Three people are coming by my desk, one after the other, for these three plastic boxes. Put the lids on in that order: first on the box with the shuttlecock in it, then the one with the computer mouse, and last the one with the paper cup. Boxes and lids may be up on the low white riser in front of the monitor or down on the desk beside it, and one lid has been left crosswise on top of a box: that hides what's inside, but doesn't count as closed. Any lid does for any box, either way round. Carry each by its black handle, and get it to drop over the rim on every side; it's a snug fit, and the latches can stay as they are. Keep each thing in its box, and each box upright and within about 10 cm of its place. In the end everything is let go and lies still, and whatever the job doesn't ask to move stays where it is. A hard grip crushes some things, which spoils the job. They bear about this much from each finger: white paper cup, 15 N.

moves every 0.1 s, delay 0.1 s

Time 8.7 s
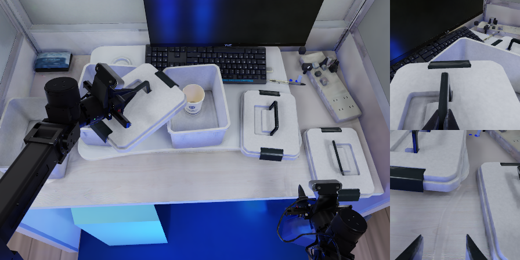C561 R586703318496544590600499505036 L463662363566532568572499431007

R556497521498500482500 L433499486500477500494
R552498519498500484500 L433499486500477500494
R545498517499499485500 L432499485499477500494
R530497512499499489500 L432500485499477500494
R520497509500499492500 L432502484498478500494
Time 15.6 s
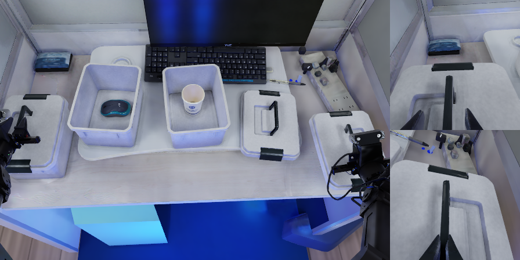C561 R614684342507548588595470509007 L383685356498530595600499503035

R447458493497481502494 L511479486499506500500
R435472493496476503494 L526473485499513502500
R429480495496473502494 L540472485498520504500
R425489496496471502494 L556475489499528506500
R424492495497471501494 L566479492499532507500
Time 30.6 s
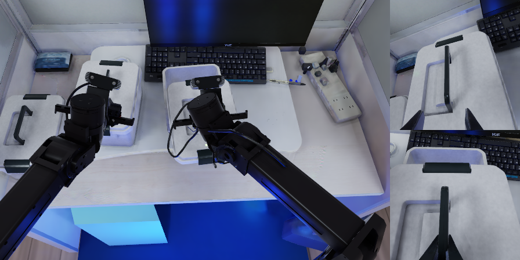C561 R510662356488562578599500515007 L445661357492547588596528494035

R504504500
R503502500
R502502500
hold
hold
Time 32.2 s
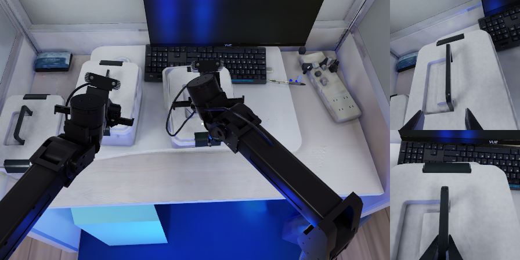C561 R509664371490561579599502511007 L445661357491547588596528494035

R490501519503498504494
R492503511502498503494
R493504506501498502494
R494504504
R491503505
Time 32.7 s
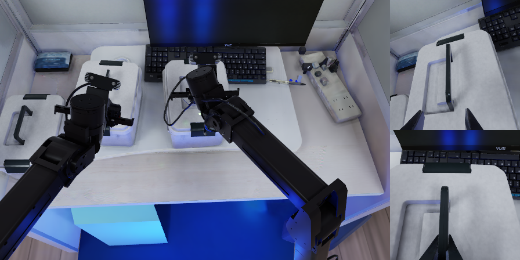C561 R507668378488559580599505511007 L445661357491547588596528494035

R488501506
R488497505
R489497504
R492498503500498499494
R493500502499498498494
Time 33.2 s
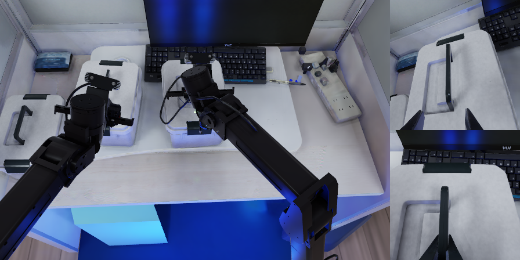C561 R505670380488560579599505511007 L445661357491547588596528494035

R495502499499499497494
R497504498498499496494
R499503498499499496494
R501503498499499497494
R501501498
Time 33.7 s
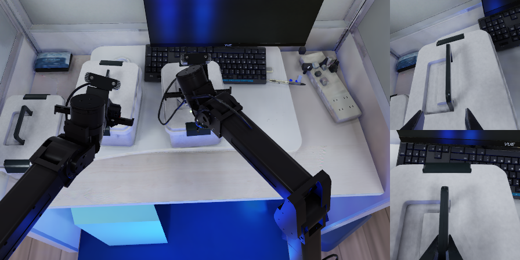C561 R504672381491562578599501511007 L445661357491547588596528494035

R501501498
hold
hold
hold
hold
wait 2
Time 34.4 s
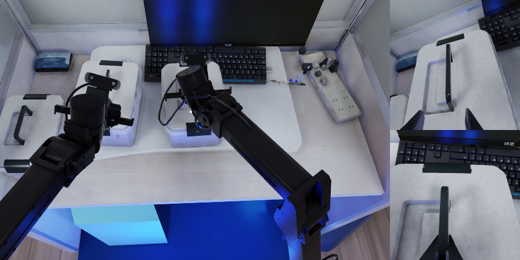C561 R504672381491562578599500512007 L445661357491547588596528494035

hold
R500499499500500500530
R500499499500500500530
R499499499500499500521
R498501499
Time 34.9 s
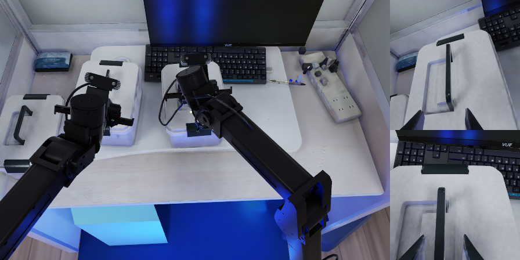C561 R504672380492562578599499511034 L445661357491547588596528494035

R498502499
R498501500
hold
R499495498
R500491496
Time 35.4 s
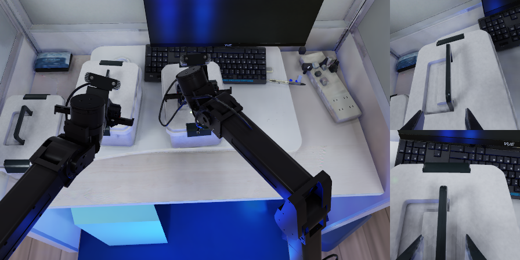C561 R504672380491563577599499512035 L445661357491547588596528494035

R500480494
R499471493
R500467492
R500468491
R503481484
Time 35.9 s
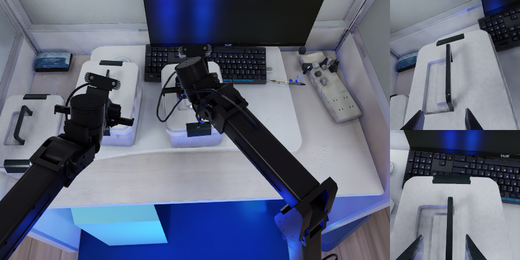C561 R503659377489561578599500514035 L445661357491547588596528494035

R504495478498502499500
R506504472
R508505471
R506505480
R503504489
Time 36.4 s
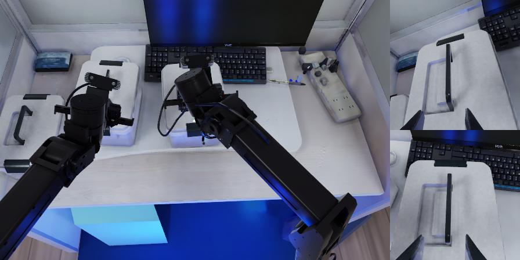C561 R505658365490564577599498514035 L445661357491547588596528494035

R502502496
hold
R500499502
R500499502
hold
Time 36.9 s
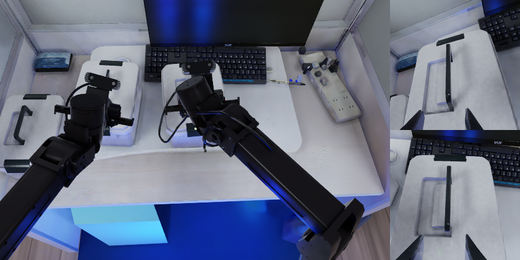C561 R505658362490563577599499513035 L445661357491547588596528494035

hold
hold
hold
hold
hold
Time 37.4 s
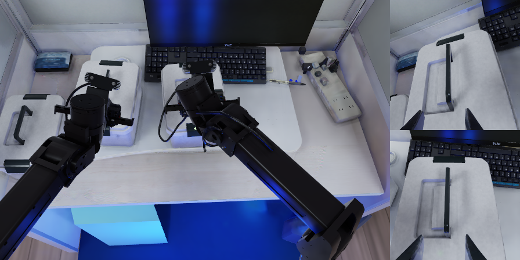C561 R506658363491562578599499512035 L445661357491547588596528494035

hold
hold
hold
hold
hold
